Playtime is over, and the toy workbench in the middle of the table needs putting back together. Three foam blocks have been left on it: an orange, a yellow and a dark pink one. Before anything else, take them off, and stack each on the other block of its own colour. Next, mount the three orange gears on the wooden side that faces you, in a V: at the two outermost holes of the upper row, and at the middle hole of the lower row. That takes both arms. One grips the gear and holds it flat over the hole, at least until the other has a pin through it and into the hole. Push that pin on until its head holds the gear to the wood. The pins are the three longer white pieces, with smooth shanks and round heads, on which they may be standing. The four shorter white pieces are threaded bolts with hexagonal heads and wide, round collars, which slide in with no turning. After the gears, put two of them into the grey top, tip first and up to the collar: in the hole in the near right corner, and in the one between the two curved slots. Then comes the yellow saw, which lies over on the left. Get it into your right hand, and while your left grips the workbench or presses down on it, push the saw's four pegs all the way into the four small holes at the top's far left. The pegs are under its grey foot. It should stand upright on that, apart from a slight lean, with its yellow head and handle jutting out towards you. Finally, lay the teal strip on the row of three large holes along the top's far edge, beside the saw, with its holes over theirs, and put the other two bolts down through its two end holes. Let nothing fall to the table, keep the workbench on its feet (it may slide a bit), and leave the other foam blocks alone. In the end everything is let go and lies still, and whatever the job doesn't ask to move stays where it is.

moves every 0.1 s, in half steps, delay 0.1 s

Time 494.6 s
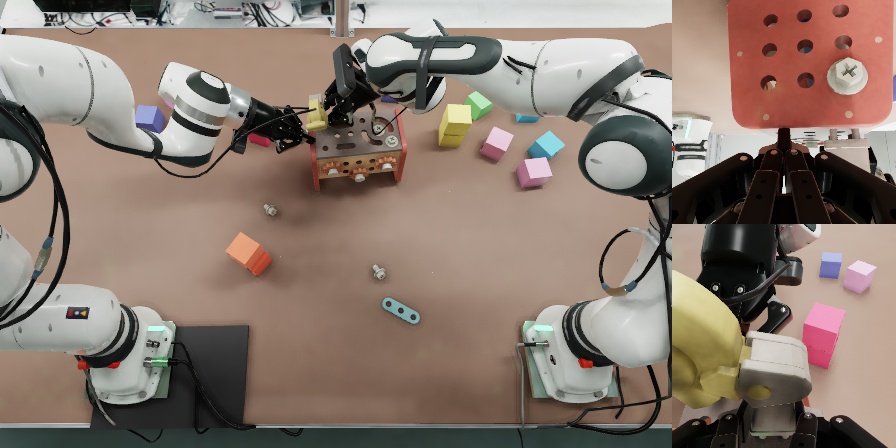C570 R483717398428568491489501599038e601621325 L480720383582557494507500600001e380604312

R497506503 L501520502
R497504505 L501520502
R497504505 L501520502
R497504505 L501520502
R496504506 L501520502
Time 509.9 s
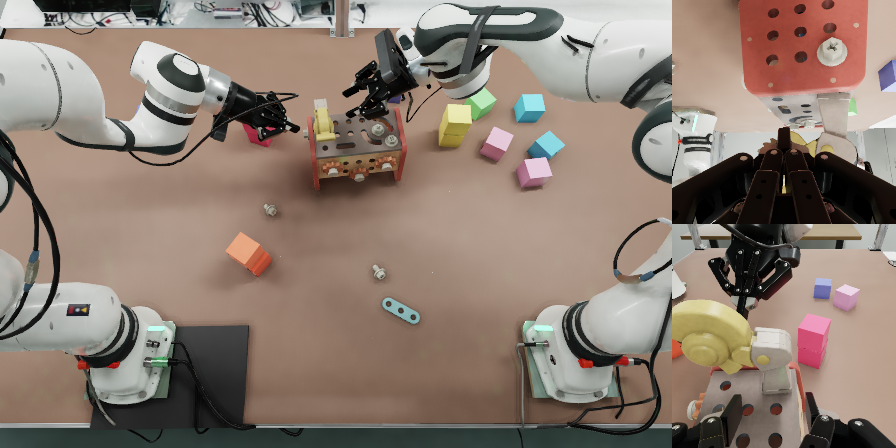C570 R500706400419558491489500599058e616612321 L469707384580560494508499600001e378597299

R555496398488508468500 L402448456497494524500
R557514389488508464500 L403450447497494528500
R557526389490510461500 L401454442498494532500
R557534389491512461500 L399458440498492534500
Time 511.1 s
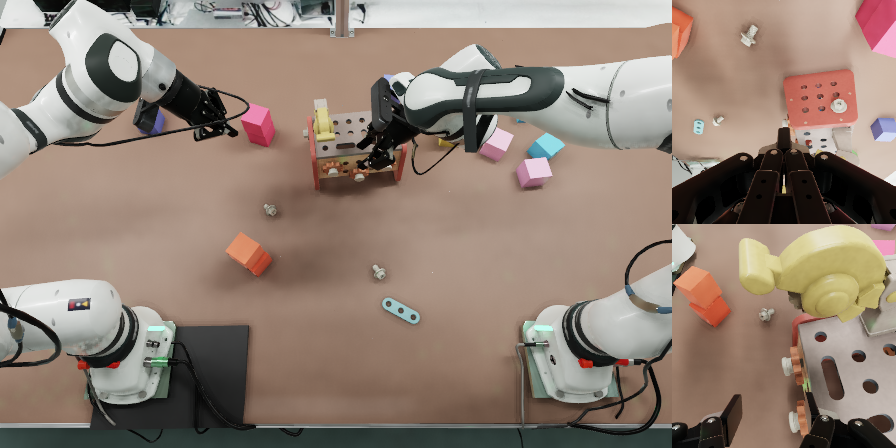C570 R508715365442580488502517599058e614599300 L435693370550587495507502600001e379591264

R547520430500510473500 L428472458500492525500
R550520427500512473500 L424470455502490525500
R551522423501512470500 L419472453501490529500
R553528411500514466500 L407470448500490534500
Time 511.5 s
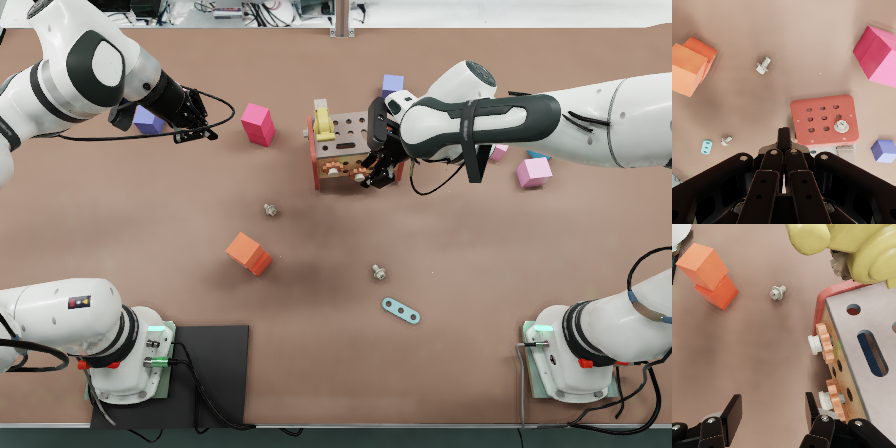C570 R511719355450586487508519598058e613597295 L425689366538593496505502600001e381593254

R546520428501510472500 L428474458502490525500
R545520426501512472500 L426472459502490527500
R549520425501512472500 L420474454503490528500
R553526416500514468500 L408472450502490533500
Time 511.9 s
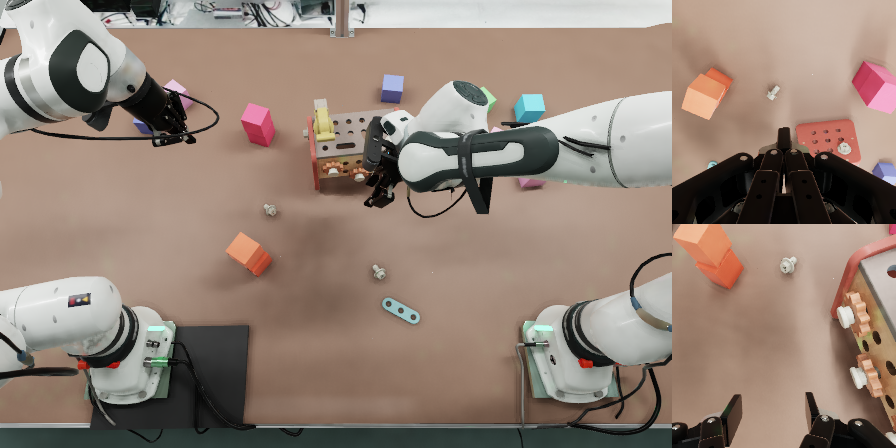C570 R513722346458590487513520597058e613596291 L416686362527596497504502600001e383595247

R546518435502512474500 L430476460502490527500
R547518430504512473500 L428474458502490527500e519530435
R548520428505512471500 L422474454504490530500e521532434
R551526418505514469500 L412470451502490533500
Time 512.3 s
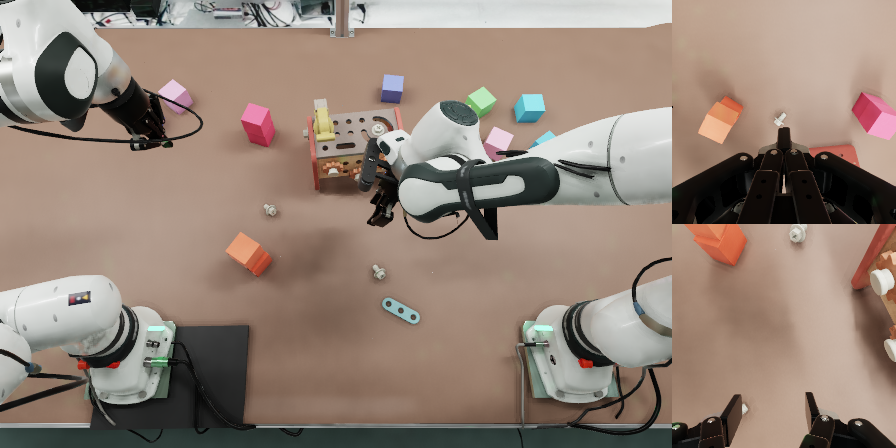C570 R516727334469594486520521596058e613595287 L404682356511599498502502600001e386598239

R546518435505512475500 L432476459504492524500
R547518432504512473500 L457484470503492516500
R552520433505512471500 L474494479502492508500
R554524421507514468500 L484500484502492506500
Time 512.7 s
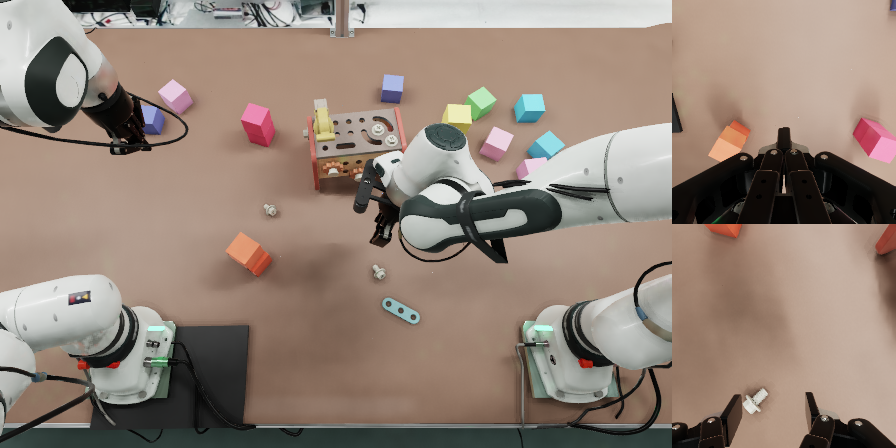C570 R518731323479597486527520594058e612595285 L398679353501600500501500600001e387600234

R555528411506514467500 L487502487501494504500
R556528408508514466500 L487502487501494504500
R557528410508514466500 L490500489
R556528414508516466500 L493498492
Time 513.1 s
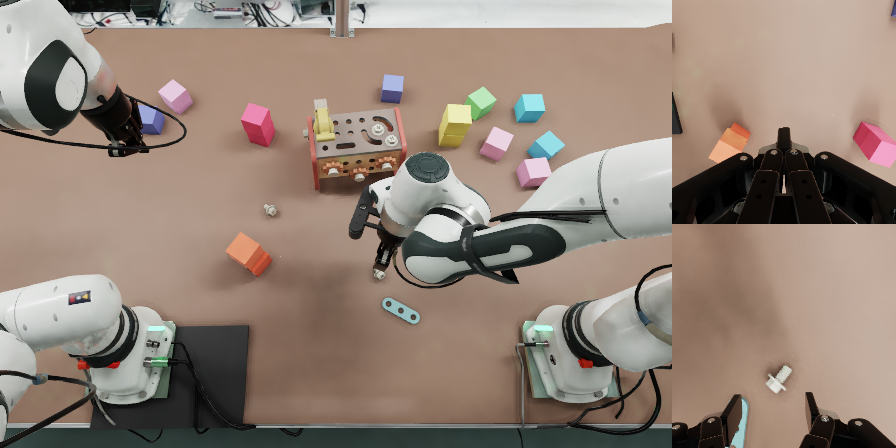C570 R521735311490598486534517593058e611595283 L397679352501600499500501600001e388601233

R555530417508516466500 L496498495
R551530425508514468500
R542524447507510475500
R536524455506508479500
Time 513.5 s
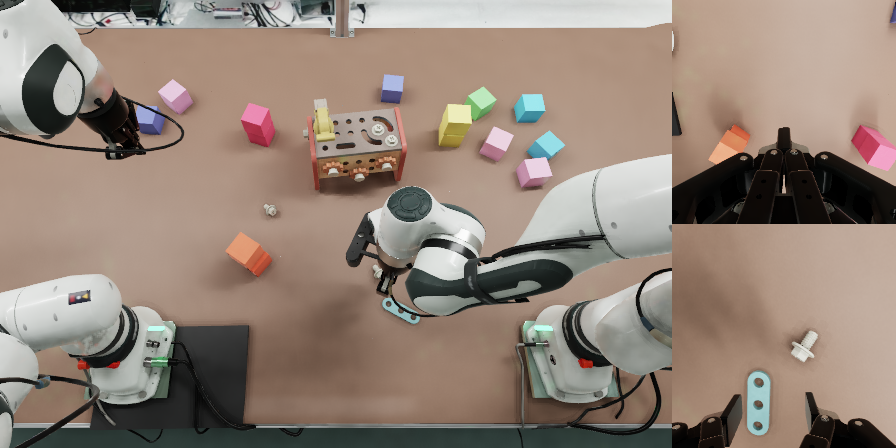C570 R526739298503599487542510590058e610595281 L396679351500600500498500600001e388602231

R532524462506508481500
R529524467506508481500
R526522469507508483500
R523516474506506485500
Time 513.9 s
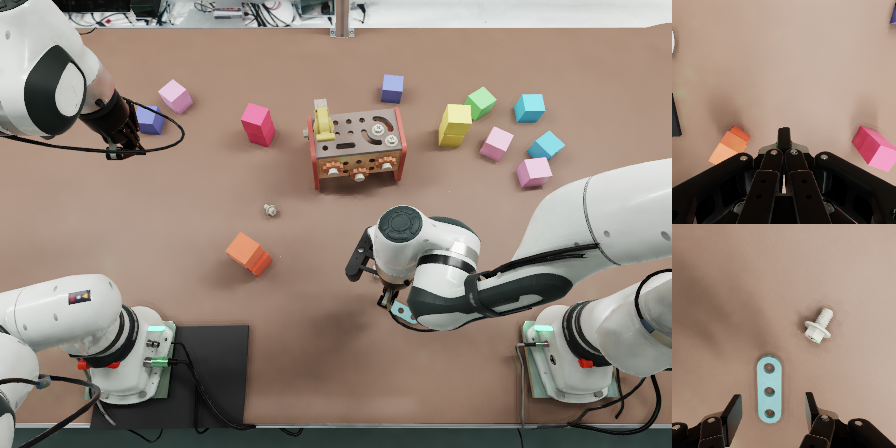C570 R529742291511599488546506589058e608595282 L396679351499600500498500600001e389602231

R519512479506506487500
R518510484506504487500
R517510486506504487500
R517510486506504487500
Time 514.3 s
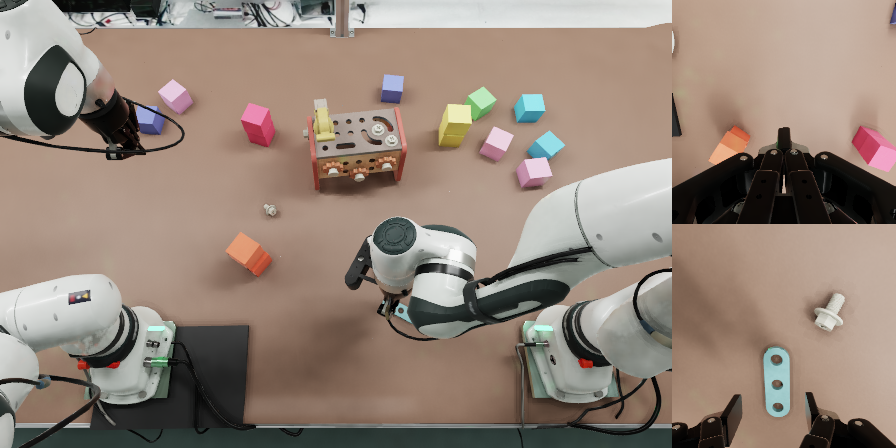C570 R530743287514598487547504588058e607596283 L396679351499600500498500600001e389602231

R517510486507504489500
R514508491506504492500
R514504498506502492500
R513502502506502494500
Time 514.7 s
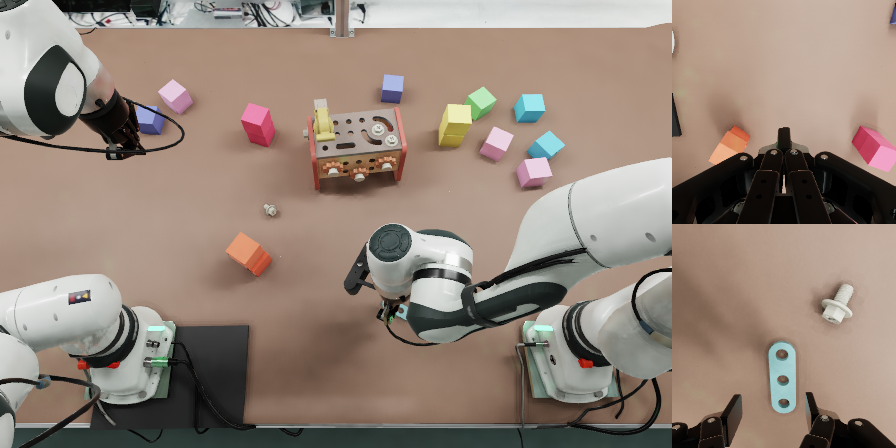C570 R531744285516598487548504587058e606597284 L396679351499600500498500600001e389602231

R512502505506502494500
R512502505506502494500
R514502504506502494500
R511502503505502496500 L503498503
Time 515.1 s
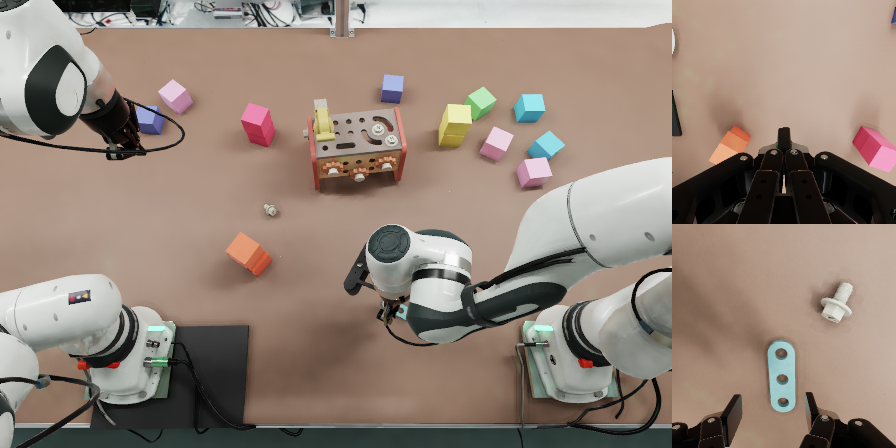C570 R531744285518598488549502587058e605597284 L396679351499600500498500600001e389602231

R507502502 L503496503
R506500504 L503496501
R506500504
R504500505
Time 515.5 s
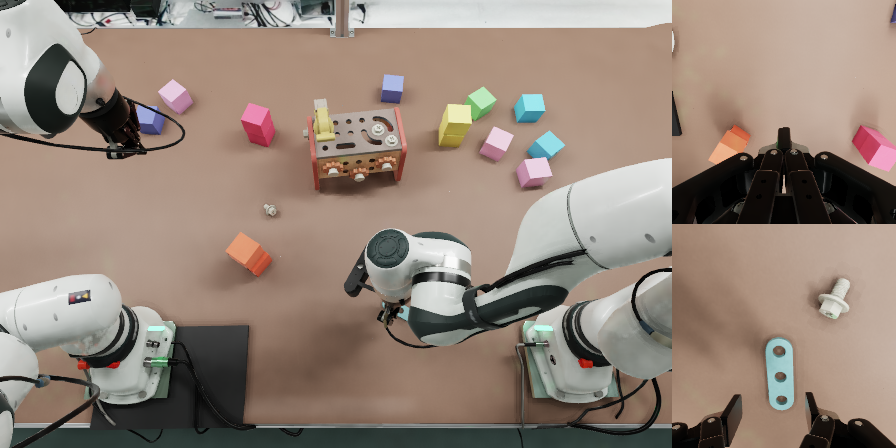C570 R532744285518598489549500587058e605597284 L396679351499600500499500600001e389602232

R504502505
R503502503
hold
hold
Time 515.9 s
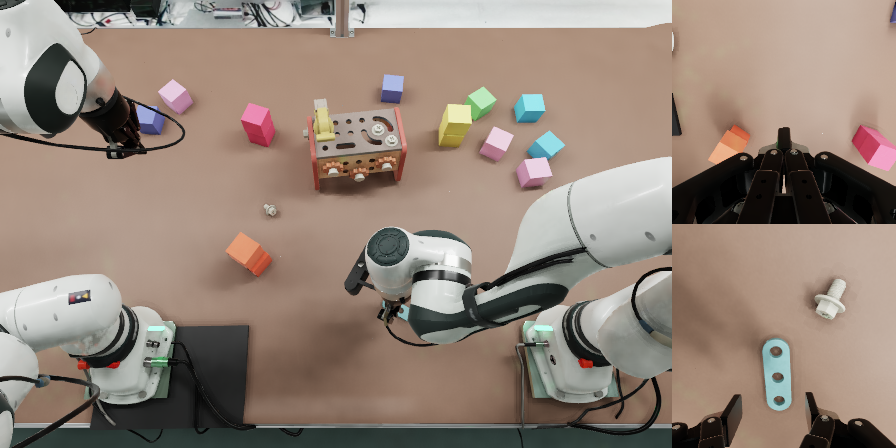C570 R532744285519598489550500587058e605597284 L396679351499600500499500600001e389602232

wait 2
R508524498
R513544494
R513546494
R510552492
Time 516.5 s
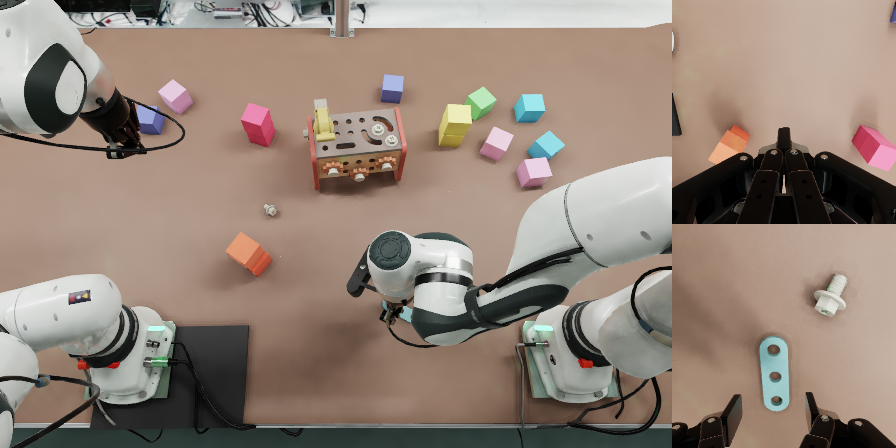C570 R534747285519598491549499587058e605597285 L396679351499600500499500600001e389602232

R507550496
R501540497
R501538497
R499532496
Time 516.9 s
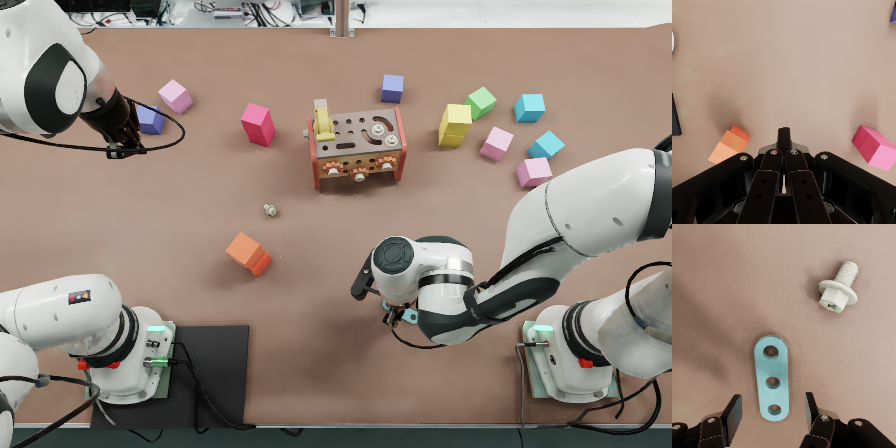C570 R536754284519598489549500587058e602600290 L396679351499600500499500600001e389602232

R499528496
R499526496
R499524496
R499520496
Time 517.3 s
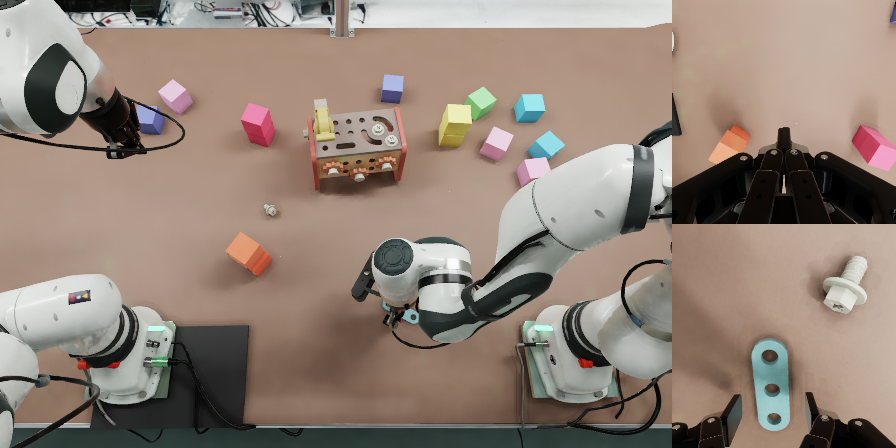C570 R536757284519598489549501587058e600601293 L396679351499600500499500600001e389602232

R499518498
R497516499
R498514501
R498512501
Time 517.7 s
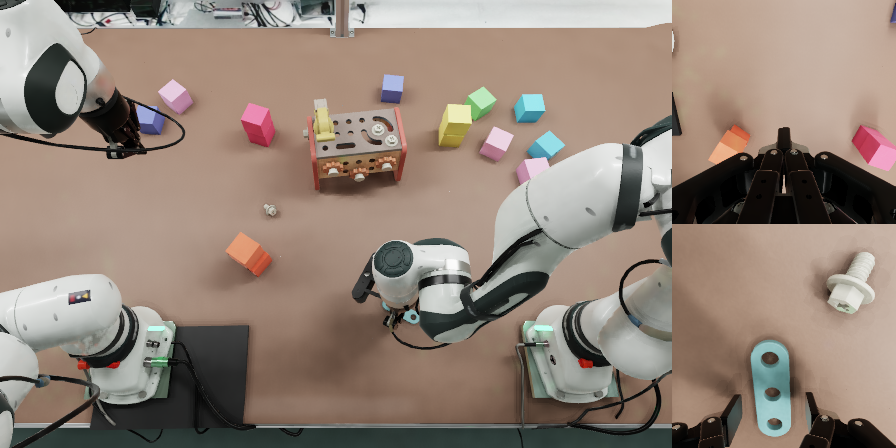C570 R536759283519598489549501587058e598602294 L396679351499600500499500600001e389602232

R497512499
R497510499
R497508499
R498508501
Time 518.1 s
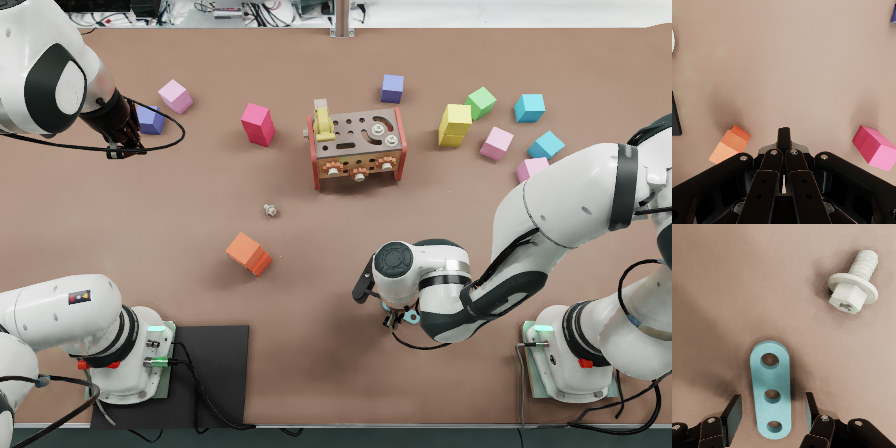C570 R536760283519598489549501587058e598603294 L396679351499600500499500600001e389602232

R496506501
R498506501
hold
hold
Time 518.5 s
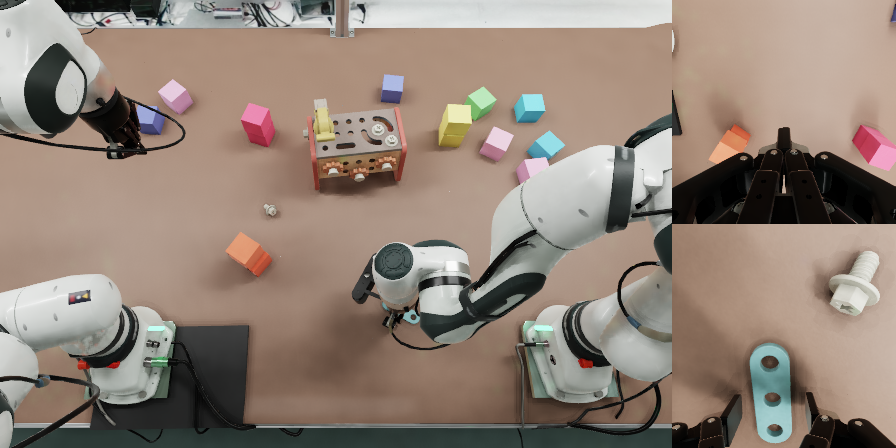C570 R536761283518598489549500587058e597603294 L396679351500600500499500600001e388602232

hold
hold
hold
R501498502500498500460
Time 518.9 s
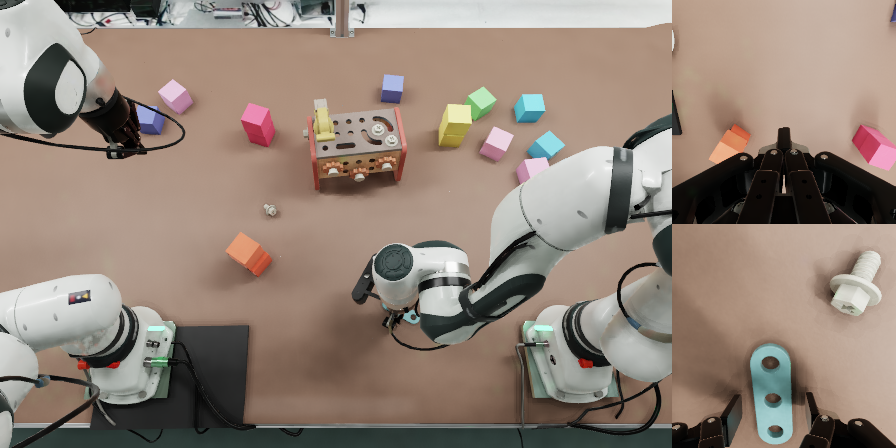C570 R536761283518598489549500587058e597603294 L396679351500600500499500600001e388602232

R500498500500498500460
R500498500500498500460
R500498500500500500460
R500498500500500500470
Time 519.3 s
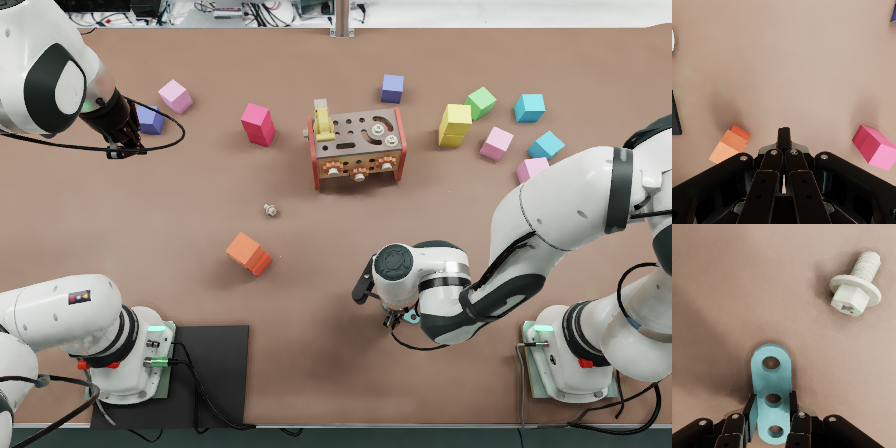C570 R536761283518598490549500587030e597603294 L396679351500600500499500600001e388602232

R500498500500500500471
R500498500500500500471
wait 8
R499464504502502499490
R497432509502506499490
R493404536504520501490
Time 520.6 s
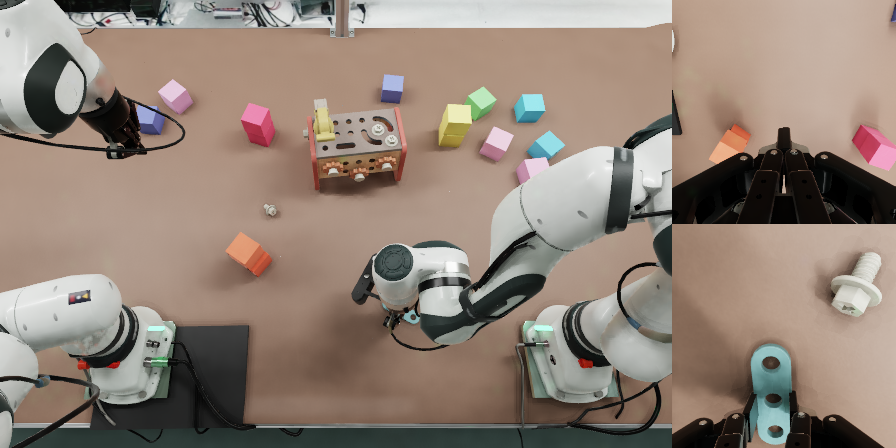C570 R535759283518598489550500586030e599602292 L396679351500600500499500600001e388602232

R491386562509530501490
R490390587511540503490
R490404594511546503490
R489418590509550503490
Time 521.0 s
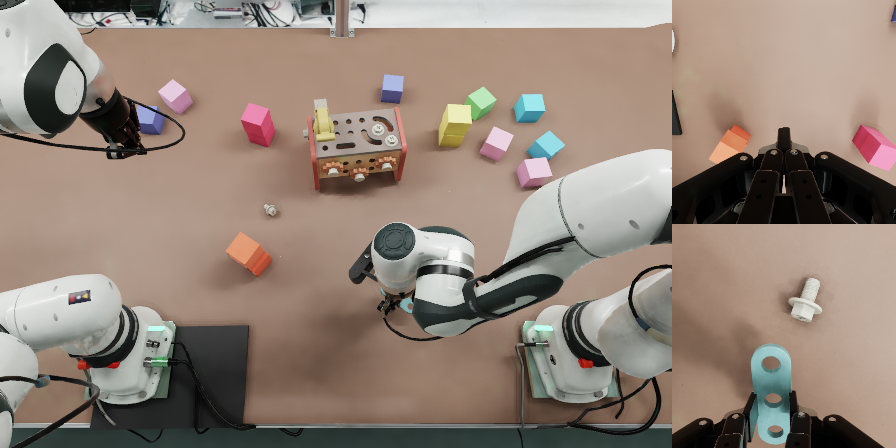C570 R533747291516598490563498578030e605597286 L396679351500600500499500600001e388602232

R488430586507554502490
R485436583507554502490
R482440581505556503490
R485454557503542501490
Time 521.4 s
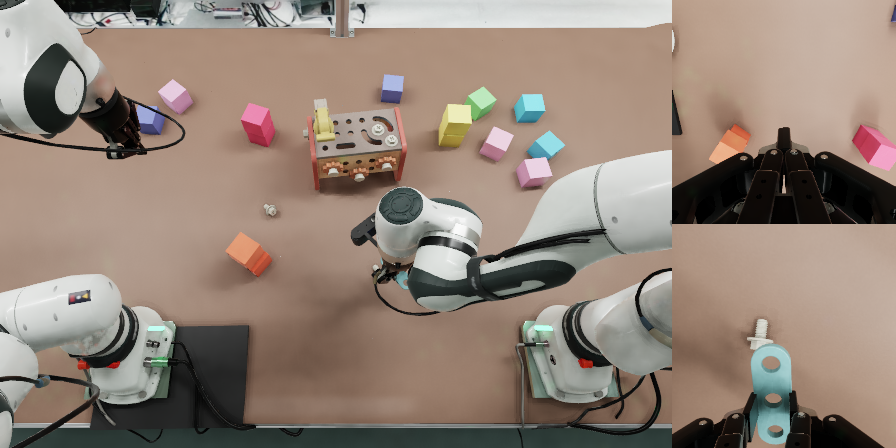C570 R531737305511599493580495559030e610595282 L396679351500600500499500600001e388602232

R485456557501542504490
R484454562501546504490
R482452573501552504490
R482450581501556504490
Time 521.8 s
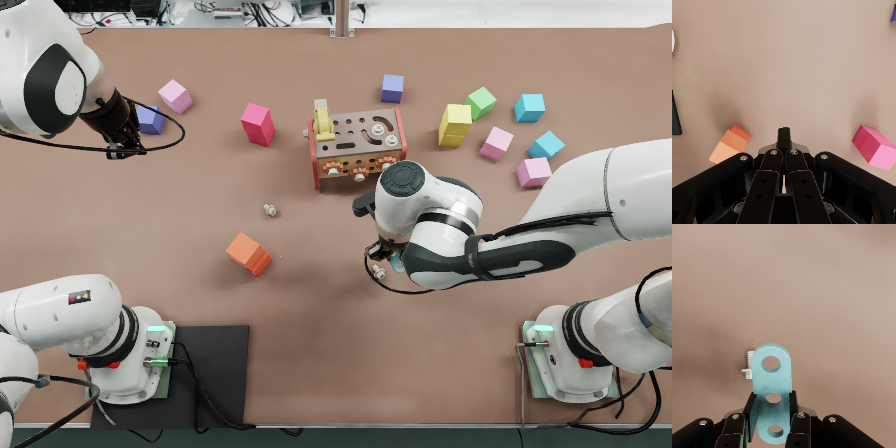C570 R528732316508600494593495537030e611594283 L396679351500600500499500600001e388602231

R480452586501558504490
R479456585499558504490
R477460583497556505490
R476464581497556505490
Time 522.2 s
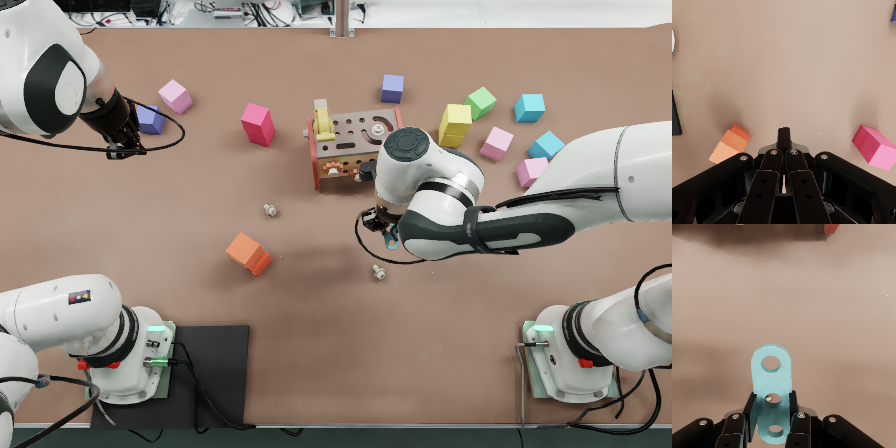C570 R525725330503600496599497510030e612595284 L396679351500600500499500600001e388602231

R472468583496556506490
R470472583494558506490
R469476586494556506490
R470478588492556507490
